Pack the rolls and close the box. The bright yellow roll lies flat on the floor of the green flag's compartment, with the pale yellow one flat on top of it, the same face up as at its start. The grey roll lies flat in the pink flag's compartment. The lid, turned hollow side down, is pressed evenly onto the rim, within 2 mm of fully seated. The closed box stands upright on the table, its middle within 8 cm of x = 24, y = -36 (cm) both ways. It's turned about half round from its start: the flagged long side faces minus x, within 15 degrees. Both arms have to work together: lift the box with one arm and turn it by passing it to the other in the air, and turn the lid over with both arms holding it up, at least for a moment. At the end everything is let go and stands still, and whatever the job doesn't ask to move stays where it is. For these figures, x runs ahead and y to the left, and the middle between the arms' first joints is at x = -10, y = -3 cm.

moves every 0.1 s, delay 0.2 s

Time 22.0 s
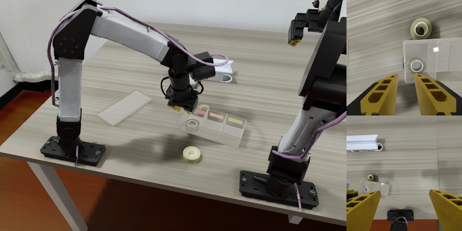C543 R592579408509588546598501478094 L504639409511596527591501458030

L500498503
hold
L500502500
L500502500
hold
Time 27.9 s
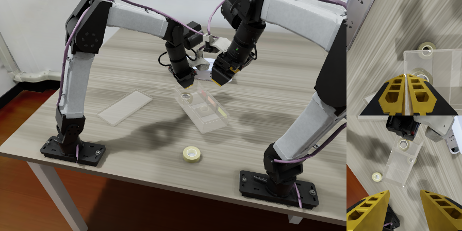C543 R531604405478595522562497578058 L508634439525596513540502408002

R460515500498477500493 L514484518498531494499
R464510501499480501495 L512485514498528495499
R469505502500483502500 L511486509498524495499
R478501501501488502500 L510487502497517495499
R481500500500489502500 L509487499497515495499
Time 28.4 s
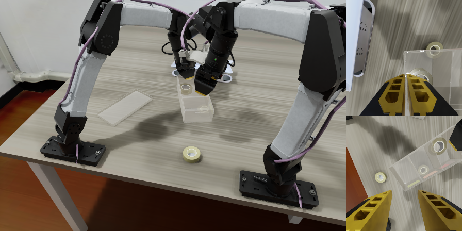C543 R517613404478597510539499592049 L511633450529596504508502400002

R483501500500490501500 L509487500497513495499
R482502500499490501500 L509486502497511495499
R483503499499491501500 L508487503497509495499
R485501498499492501500 L507487501497508495498
R487499498499494501500 L507488499497507495499
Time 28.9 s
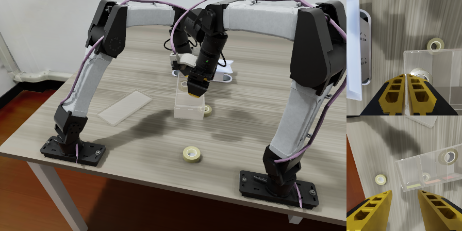C543 R511615405477597508528499596049 L512632453529596499492501400002

R487499499499494501500 L508488498497507495499
R488501498499493501500 L508488499497507495499
R489502498499494501500 L508488500497506495499
R491501497499495501500 L507488499497504495499
R492499498499496501500 L506488497497503495499
